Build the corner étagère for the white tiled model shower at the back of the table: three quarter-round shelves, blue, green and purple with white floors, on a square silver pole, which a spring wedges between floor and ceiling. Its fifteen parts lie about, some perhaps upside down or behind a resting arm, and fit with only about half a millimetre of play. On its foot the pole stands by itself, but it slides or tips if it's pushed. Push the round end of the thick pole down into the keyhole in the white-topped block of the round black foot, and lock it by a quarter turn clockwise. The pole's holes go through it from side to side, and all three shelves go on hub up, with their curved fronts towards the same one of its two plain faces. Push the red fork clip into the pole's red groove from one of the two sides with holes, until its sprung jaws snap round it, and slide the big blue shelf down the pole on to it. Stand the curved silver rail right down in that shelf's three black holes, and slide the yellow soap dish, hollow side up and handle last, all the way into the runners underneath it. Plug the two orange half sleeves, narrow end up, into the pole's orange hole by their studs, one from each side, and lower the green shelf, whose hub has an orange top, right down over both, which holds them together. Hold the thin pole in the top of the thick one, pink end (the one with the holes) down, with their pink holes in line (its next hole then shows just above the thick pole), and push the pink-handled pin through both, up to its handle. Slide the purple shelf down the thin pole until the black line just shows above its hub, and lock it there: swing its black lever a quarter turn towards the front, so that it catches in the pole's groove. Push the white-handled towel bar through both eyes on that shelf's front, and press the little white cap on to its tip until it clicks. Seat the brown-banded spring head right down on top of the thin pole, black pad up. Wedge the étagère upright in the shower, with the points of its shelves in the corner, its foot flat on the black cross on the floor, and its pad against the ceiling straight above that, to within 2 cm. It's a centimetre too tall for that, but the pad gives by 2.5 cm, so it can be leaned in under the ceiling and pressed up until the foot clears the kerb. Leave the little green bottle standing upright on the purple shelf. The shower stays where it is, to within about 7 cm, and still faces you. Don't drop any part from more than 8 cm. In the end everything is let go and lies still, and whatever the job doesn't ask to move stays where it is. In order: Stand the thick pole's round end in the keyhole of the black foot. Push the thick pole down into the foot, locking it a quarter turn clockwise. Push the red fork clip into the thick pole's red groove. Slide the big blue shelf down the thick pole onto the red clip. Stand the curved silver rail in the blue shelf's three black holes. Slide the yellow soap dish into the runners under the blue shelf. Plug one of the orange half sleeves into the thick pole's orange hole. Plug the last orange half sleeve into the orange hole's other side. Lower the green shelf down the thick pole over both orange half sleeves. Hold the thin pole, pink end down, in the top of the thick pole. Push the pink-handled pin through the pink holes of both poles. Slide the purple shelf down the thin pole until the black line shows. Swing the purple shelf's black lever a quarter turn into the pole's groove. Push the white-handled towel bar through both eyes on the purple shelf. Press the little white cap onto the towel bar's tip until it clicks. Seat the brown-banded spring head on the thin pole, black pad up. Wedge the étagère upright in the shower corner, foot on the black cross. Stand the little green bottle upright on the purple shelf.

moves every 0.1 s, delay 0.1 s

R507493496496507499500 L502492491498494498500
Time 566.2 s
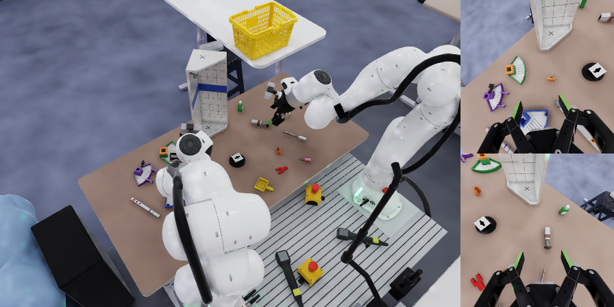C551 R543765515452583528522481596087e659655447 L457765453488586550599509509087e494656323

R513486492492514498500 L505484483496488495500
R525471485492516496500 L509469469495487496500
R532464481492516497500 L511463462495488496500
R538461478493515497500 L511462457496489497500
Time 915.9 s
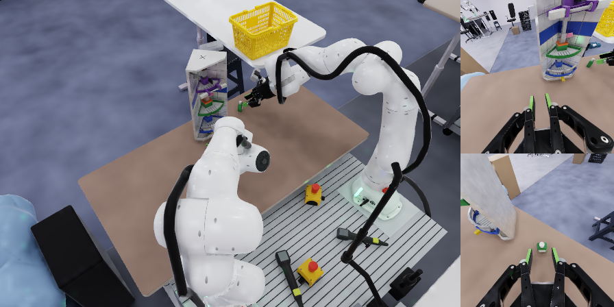C551 R516777552425564517522499598050e620667473 L478749460451558566580499560030e487656322

L492495477494500496500
L494495475493500496500
L488487466492500494500
L491489475495501496500
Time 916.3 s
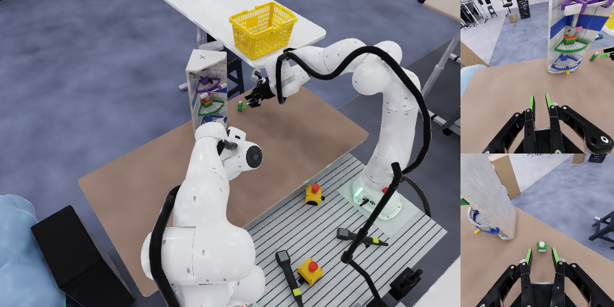C551 R516777552426564517522500598050e620667473 L474745449455566560580499560030e482659308

L493495477493501496500
L493495475491500495500
L488487466491500493500
L491490476495501495500
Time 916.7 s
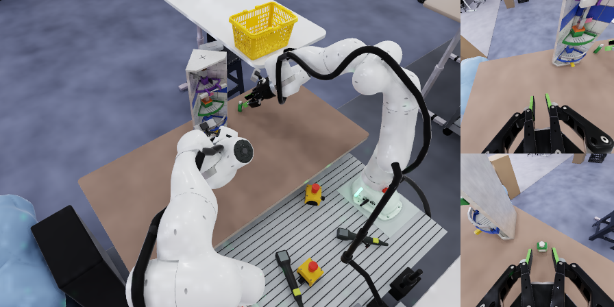C551 R516777552425564517522500598050e620667473 L469741439461575553580500560030e476664294

L494495478493501495500
L493494475490500494500
L489486467489500492500
L487486466488501491500
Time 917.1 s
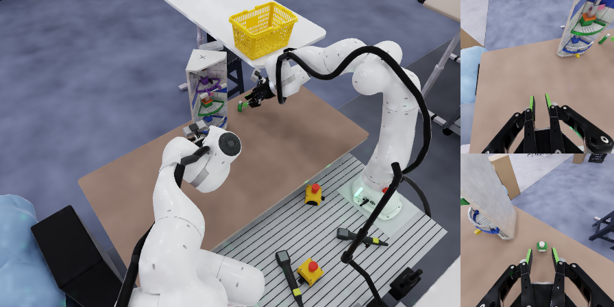C551 R516777552425564517522500598050e620667473 L466737428468584543580500560030e469672284

L489490468486501490500
L494493482491500493500e485508498
L497494488490500493500e486501507
L499499488487500490500
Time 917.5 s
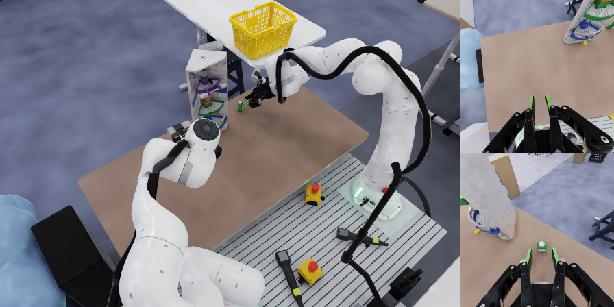C551 R516777552425564517522500598050e620667473 L462735418478593529580500560030e462677280

L506492500496504488500
L515488513508507489500
L524492517511507491500
L523491520509505492500
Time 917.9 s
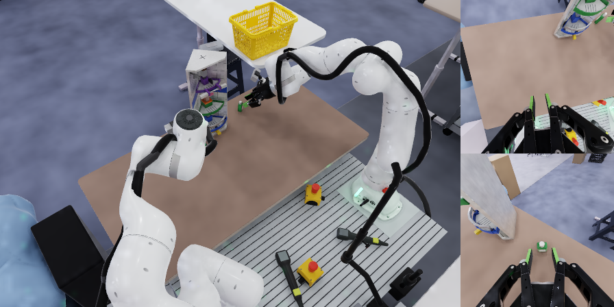C551 R516777552425564517522500598050e620667473 L468731421496594533583485554030e457678282

L524487525508504493500
L515494515504503496500
L511495516504503496500
L513490523506503495500
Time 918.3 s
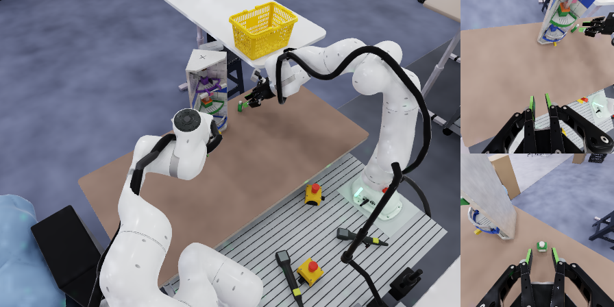C551 R516777552425564517522500598050e620667473 L475727429505591541584474548030e453679285

L518488530507504494500
L511494519504502497500e489497515
L507495521504502496500e489499515
L506492527507504495500
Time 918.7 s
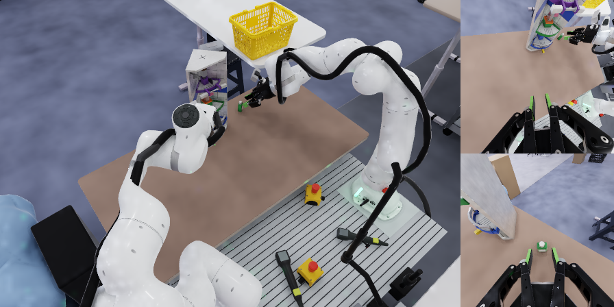C551 R516777552425564517522500598050e620667473 L481722440514586550583463541030e449677292

L509490535508505493500
L506496521504503496500
L499496521504503496500
L495495528507503495500
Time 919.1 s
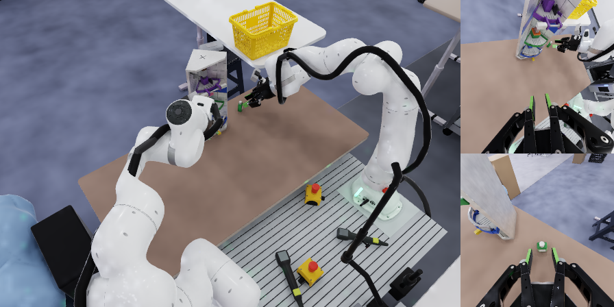C551 R516777552425564517522500598050e620667473 L483719449521581555582455535030e445676299

L495495538508504493500
L500499524504503496500
L494498521505503497500
L486498525507503496500
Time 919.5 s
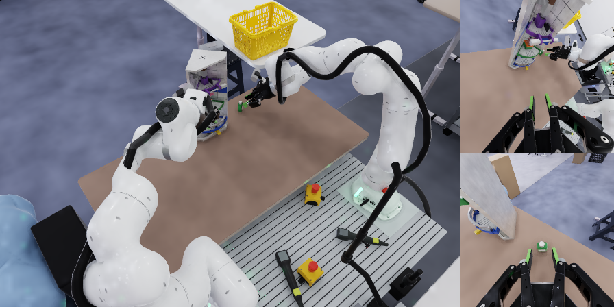C551 R516777552425564517522500598050e620667473 L481717461529574561580447526030e441677307

L483500533509504493500
L493501522505504495500e481512519
L491500516505503496500e480516513
L485500515506503496500
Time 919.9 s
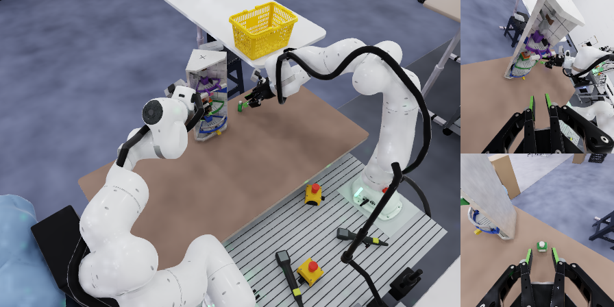C551 R516777552425564517522500598050e620667473 L476717471537566566577439518030e434681313

L484502519507503495500
L491503516505504496500
L493500512504502498500
L495500506
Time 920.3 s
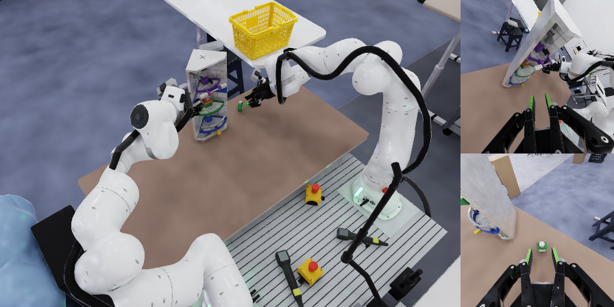C551 R516777552425564517522500598050e620667473 L470718478543558569574433510030e428687317

L496502504503502498500
L496501505504503497500
L495501506505503496500
L495502506505502497500
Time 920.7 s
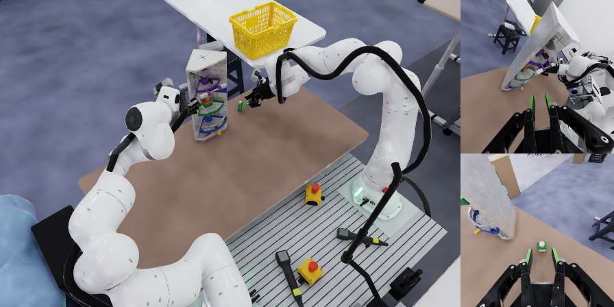C551 R516777552425564517522500598050e620667473 L468718480547552571571430504030e424692318

L497501505505502497500
L496501505504502497500
L497501504503502498500
L498501503
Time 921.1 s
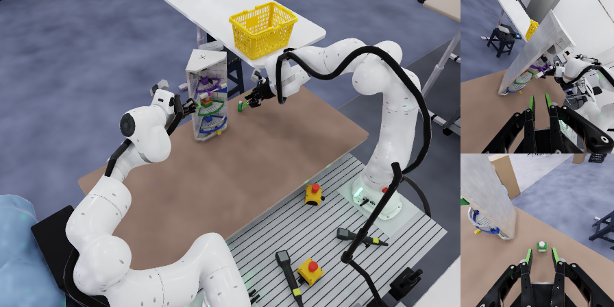C551 R516777552425564517522500598050e620667473 L466718481551546573568427499030e421697319

hold
hold
hold
R495504501
R491508502
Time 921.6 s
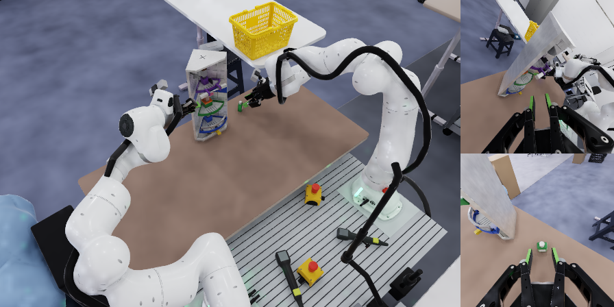C551 R516777552425564517522500598050e619667474 L466718482551546573569427498030e420698320

R488510504
R490508504
R492505503
R496503501
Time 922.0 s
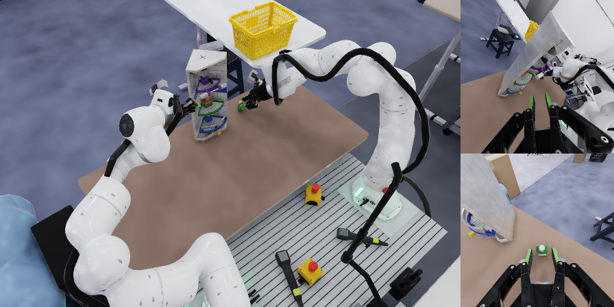C551 R512780553425564517522500598050e616669475 L466718482551546573569427498030e420698320

R496504502
R495504502
R493505503
R493506502
